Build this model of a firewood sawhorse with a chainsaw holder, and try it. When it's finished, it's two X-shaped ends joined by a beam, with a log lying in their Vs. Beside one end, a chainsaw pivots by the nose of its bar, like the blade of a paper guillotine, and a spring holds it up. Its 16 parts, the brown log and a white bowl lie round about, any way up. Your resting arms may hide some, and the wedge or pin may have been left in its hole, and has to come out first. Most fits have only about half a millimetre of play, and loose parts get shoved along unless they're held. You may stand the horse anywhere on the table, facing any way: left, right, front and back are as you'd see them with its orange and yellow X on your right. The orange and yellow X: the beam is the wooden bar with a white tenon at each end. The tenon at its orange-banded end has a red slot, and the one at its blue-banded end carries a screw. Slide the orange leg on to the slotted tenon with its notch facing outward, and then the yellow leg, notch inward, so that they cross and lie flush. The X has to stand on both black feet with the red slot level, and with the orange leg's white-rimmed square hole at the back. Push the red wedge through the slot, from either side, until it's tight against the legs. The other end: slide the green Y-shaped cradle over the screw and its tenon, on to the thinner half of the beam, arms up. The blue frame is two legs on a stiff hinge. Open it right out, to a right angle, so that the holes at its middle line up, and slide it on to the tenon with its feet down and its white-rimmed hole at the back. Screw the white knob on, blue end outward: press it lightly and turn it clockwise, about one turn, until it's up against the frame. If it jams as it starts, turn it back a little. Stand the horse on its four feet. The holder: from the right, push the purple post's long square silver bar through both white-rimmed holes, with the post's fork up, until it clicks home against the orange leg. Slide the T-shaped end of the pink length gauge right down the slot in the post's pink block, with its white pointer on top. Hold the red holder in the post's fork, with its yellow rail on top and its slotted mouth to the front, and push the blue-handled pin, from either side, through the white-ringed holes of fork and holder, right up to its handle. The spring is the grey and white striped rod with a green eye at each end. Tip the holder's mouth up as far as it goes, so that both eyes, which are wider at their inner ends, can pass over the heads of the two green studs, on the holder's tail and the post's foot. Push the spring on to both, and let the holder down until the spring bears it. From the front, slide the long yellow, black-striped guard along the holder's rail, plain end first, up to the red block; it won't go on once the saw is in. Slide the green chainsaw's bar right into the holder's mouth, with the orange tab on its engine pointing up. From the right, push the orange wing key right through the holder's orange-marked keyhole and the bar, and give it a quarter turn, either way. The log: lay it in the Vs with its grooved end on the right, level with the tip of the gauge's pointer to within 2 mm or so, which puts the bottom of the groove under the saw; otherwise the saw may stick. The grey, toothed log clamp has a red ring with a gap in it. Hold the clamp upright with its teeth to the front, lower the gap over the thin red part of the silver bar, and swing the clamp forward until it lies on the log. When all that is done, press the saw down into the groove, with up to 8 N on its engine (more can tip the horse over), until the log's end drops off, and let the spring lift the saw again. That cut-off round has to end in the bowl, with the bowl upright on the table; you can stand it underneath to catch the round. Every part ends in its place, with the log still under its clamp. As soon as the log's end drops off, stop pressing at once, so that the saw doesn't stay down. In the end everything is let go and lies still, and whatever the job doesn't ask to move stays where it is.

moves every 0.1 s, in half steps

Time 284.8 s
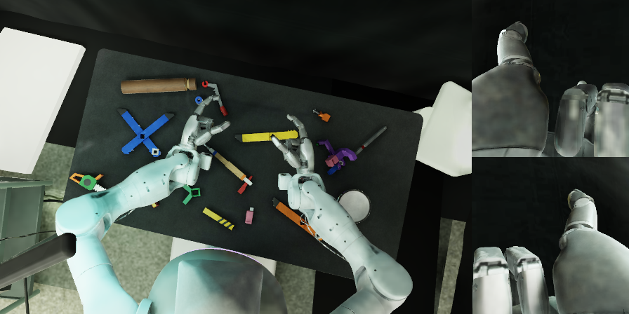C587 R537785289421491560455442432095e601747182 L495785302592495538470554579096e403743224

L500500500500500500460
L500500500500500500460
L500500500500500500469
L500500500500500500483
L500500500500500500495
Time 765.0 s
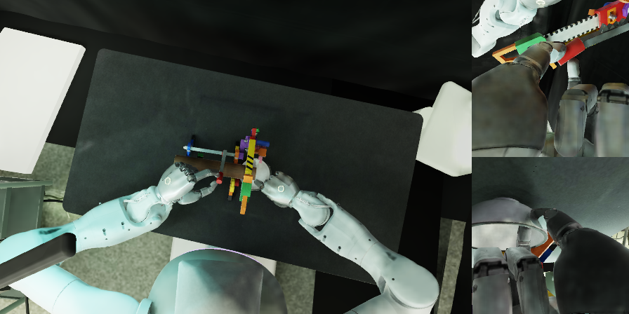C587 R526812246473596511555525420007e609727184 L491766253588545514512451587010e376727204

L499512492503500500494
L499512492504500501494
L498512493504500501494
L498512493504500501494
L499512494503500500494
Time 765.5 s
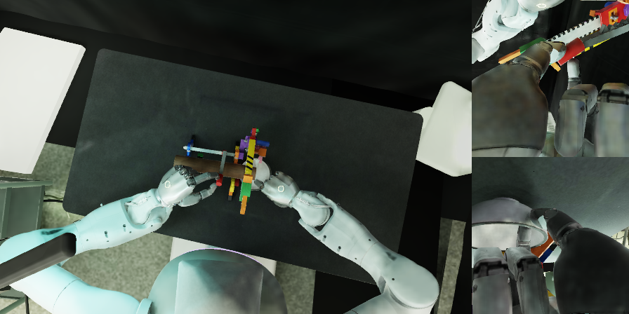C587 R526812246473596511555525420007e609727184 L490767251589543517511446583010e376729203

L499512494503500500494
L500500500
L500500500500500500494
hold
hold
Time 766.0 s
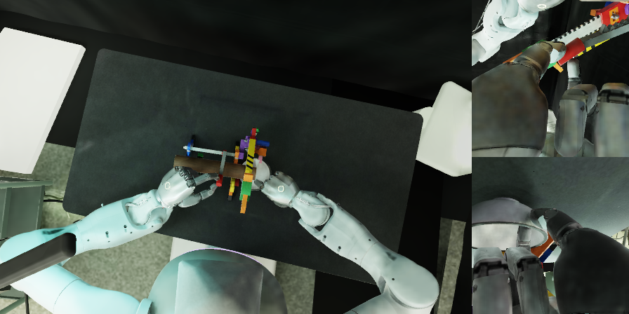C587 R526812246473596511555525420007e609727184 L490768251589542517510444582010e377729203

hold
hold
L499508494508500499494
L499514489520500498494
L499516489520500498494
L501510493511500499494
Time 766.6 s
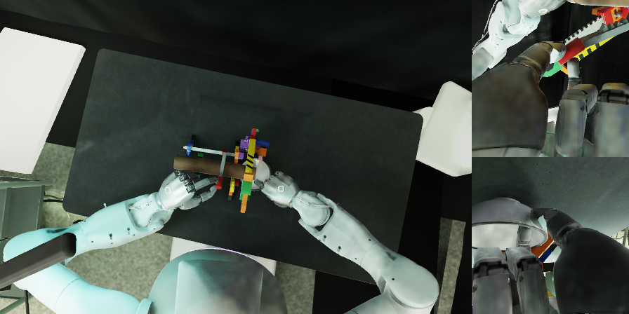C587 R526812246473596511555525420007e609727184 L490770249589539522510435575010e378732203

L501508496510500498494e503526484
L499510494512502497494e501536473
L499514492511500499494
L499512494511500499494
L499508494510500498494
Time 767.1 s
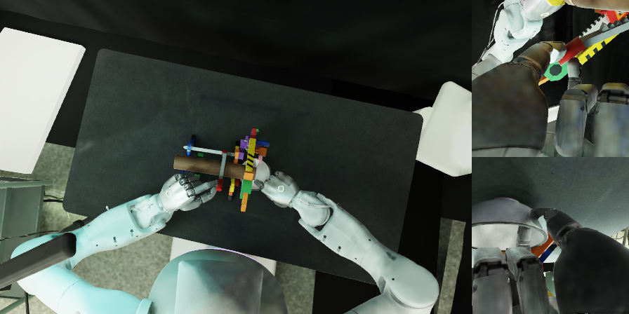C587 R526812246473596511555525420007e609727184 L490772247590534526509426567010e379740198

L499508494507500498494
L501508496506500499494
L500506497506500499500
L500506497507500498500
L501506496508500499500
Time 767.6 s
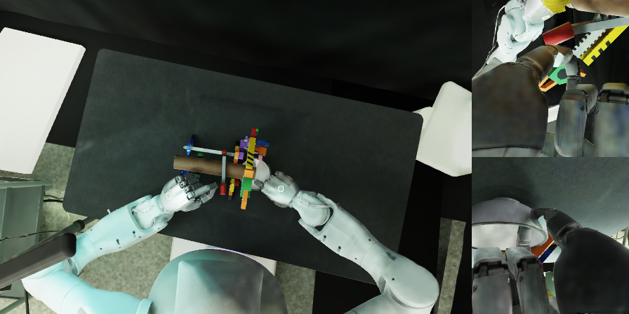C587 R526812246473596511555525420007e609727184 L490774246591532528508422563000e380745193

L500500500500500500500
L500500500500500500500
hold
hold
hold
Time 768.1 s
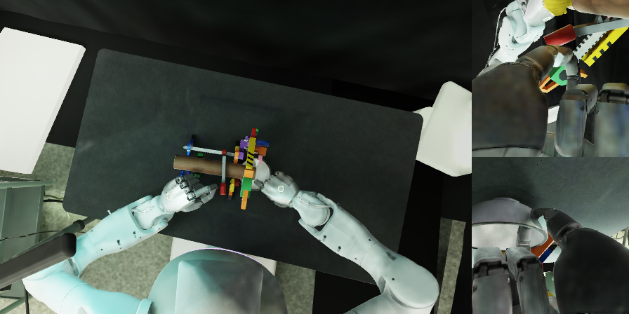C587 R526812246473596511555525420007e609727184 L490775246591532528508422562000e380746192

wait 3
R500500500500500500520 L496498489505508509520
R500500500500500500520 L492498478511514519520
R504490501500500500511 L494500485510512516512
R508478499 L498500493507506508500e497502485
R511474499498500499500 L499500494505506507500e498508480
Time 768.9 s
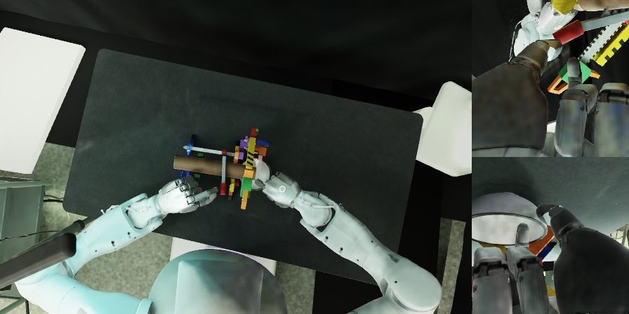C587 R527809246473596511555525420020e610725183 L489774243589539523522419554017e378743191

R511474499 L499502492504506508500
R510474498497500500500 L498500493502504507500
R510474498 L498500493502506507500
R511474499498500499500 L499500494505506507500
R507486501 L500500497503502505500e501508486
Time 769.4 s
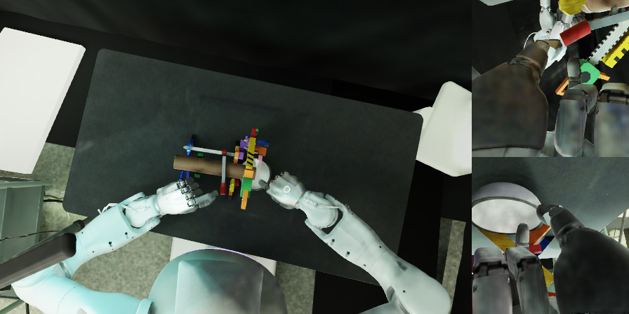C587 R530803245474596509555523420020e612722179 L489774241588544521529419551017e377741190

R502486504497502497478 L500500497503504505515e501510483
R501476506494502498478 L501500496503506505515
R501472506 L501498498503506505507
R501474506497500497500 L500498500504506508500
R502474507 L500498500504506508500
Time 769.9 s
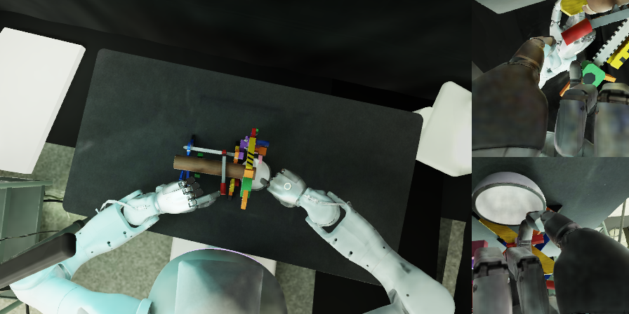C587 R530797247476597506555519419000e612719179 L489774241586549518536419546031e376742189

R499472507496500499500 L500500497505506507500
R499474507494500498500 L500500497505504507500e499502494
R501480506 L501500498503504505500e501504493
R499480504498500499500 L501500498503504505500
R501476506496502499500 L502500501504506508500
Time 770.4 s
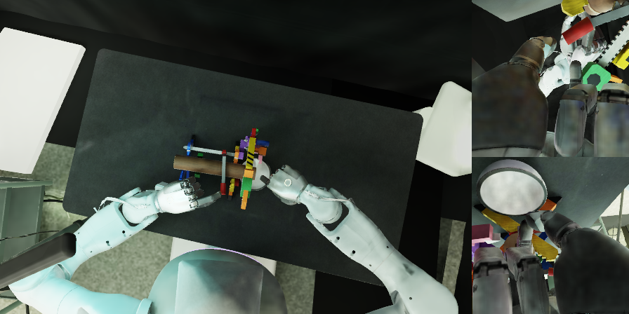C587 R530790248477597503555516418000e612717179 L489774241583553516543420541031e376741189

R501472506496500499500 L503500500504506508500
R501472506497500497500 L501500498505506507500
R499474507495500496500 L500502500505506507500
R499474507 L502502501504506508500
R501472506496500499500 L503500500504506508500
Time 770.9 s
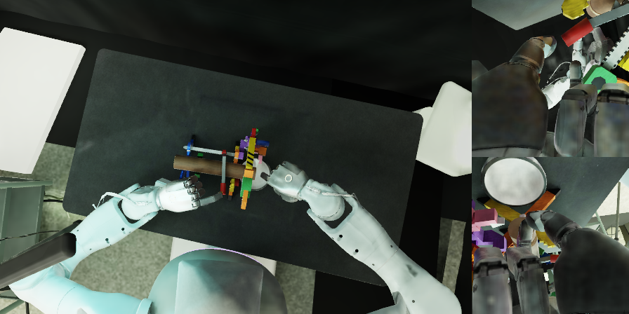C587 R530783250479598499555511417000e612714180 L490774241580558514551421535031e376741191

R502480504 L500500500503504505500
R499482504496500499500 L502502501503504505500
R498476506 L503504503505506507500
R499472507497500497500 L502504504505506507500e501488518
R501474506495502496500 L502504504504504508500e499486520
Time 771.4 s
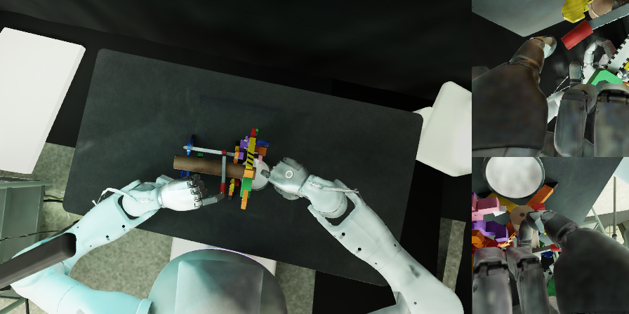C587 R530777252481598496555507417000e612712181 L490774241577562513557423530031e377740193

R499474507496502499500 L502500507505504507500
R499472507496500499500 L503502505505506507500
R498472506494500498500 L503504503504506508500
R499480504 L502504501502504504500
R499482504496500499500 L503504503502504504500e501488518
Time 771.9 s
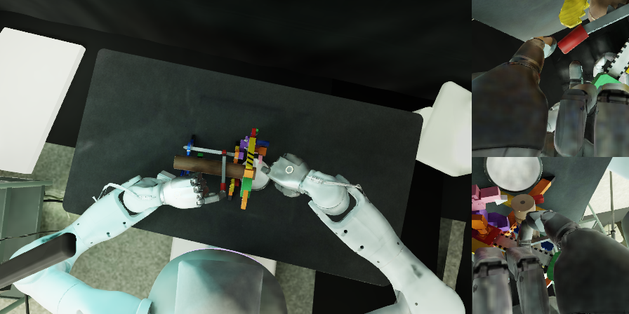C587 R530770253482598492554503416000e611709183 L491775242574566512562426525031e378739196

R499476504494500498500 L505504504503506505500e502484522
R496472505494498498500 L502502507505504507500
R496472505494500498500 L503504503505504507500
R496472505494500498500 L505504504503506505500
R498474506493500499500 L505504504502506507500
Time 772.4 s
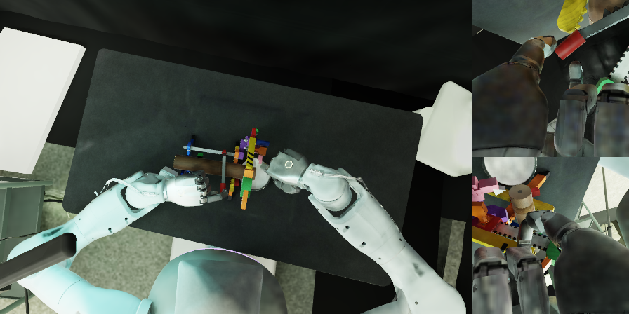C587 R529763255484598486554497416000e610706186 L492776244571570511567428519031e379738200

R496474505493500499500 L505504504504504508500e503488518
R496480505 L503504503503504505500e501482518
R495480503496500499500 L503502503
R493476502491500498500 L504504501
R492474504490498500500 L504506501
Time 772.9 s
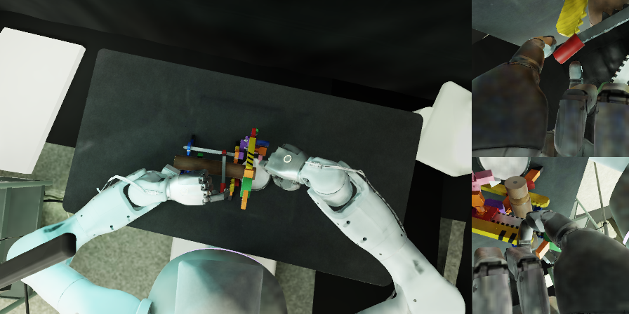C587 R528757256485597480554491417000e608704189 L493777244569571510570430517031e379736203

R492474504490498500500 L504506501
R492474504491500498500 L504504501e503490515
R492472504491500498500 L506506502502500501500e502486517
R495474503490500500500 L505504504
R489476501487498500500 L503502500502502501467
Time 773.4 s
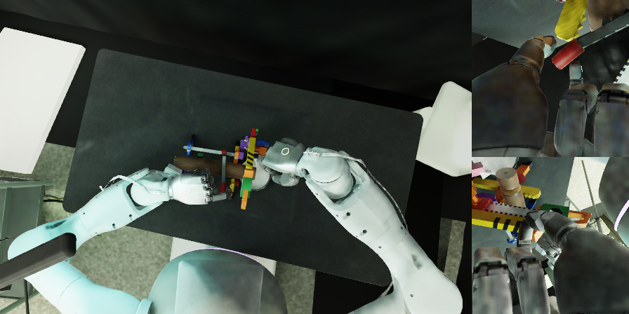C587 R526750257486594470555483418000e604700194 L495779244569572511570430516022e380735205

R483478499483496499500 L500500500500502500467
R484480497483498499500 L500500500500500500491
R487482497488498498500 L500500500500500500491
R485490496487496500500 L500500500500500500491e500484510
R482496493484496500500e479480519 Le500482513
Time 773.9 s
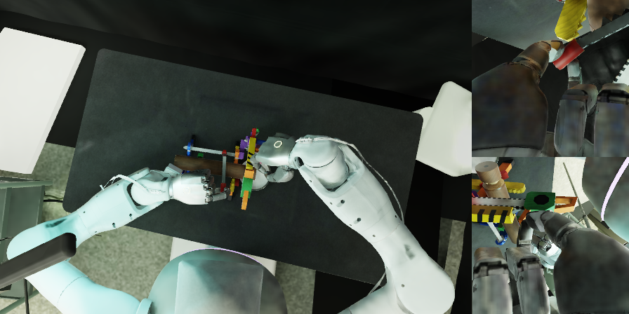C587 R522746256487589457557471423000e599697199 L495779244569572511570430516013e380734206

R484498495487498500500e480478515
R488500496492498501500
R489504494492498501500
R489506494490498500500
R489504494492498501500
